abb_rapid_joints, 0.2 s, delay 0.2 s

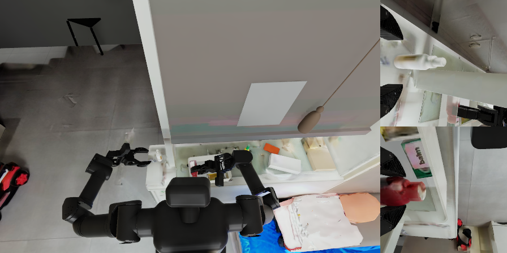R joints -16 -31 19 -92 55 -72 44, 347 -46 35, 4 75 -66, -1 66 75, 45. L joints -12 61 -24 -93 32 5 -59, 440 241 86, 22 -82 -53, -96 -27 0, 69. Camera -130 4 1331, 53 -3 -85, -5 -100 0
T_ROB_R: MoveAbsJ [-15.9,-31.3,18.9,-91.9,55.1,-71.7,43.5], vmax, fine, tool0;
T_ROB_R: g_MoveTo 44.5;
T_ROB_L: MoveAbsJ [-12.5,61.4,-23.6,-92.8,31.8,4.9,-59.1], vmax, fine, tool0;
T_ROB_L: g_MoveTo 69.5;

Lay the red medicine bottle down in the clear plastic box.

T_ROB_R: MoveAbsJ [-16.3,-32.2,20.6,-91.9,55.9,-70.5,41.7], vmax, fine, tool0;
T_ROB_R: g_MoveTo 31.2;
T_ROB_L: g_MoveTo 69.8;
